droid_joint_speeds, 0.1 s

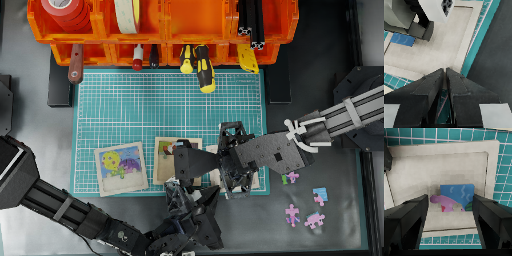R joints 20 16 21 -3 55 18, -118 -120 30, 6 -3 -100, 100 7 6, 39. L joints -35 47 -10 74 58 -98, -181 -83 19, 50 -69 -52, -86 -42 -28, 0. Camera -186 -10 790, 19 -3 -98, -2 -100 3

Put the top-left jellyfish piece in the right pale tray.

[-0.03, 0.08, -0.07, 0.00, -0.01, -0.04, 0.39, -0.01, 0.01, -0.02, -0.01, 0.01, 0.01, 1.00]
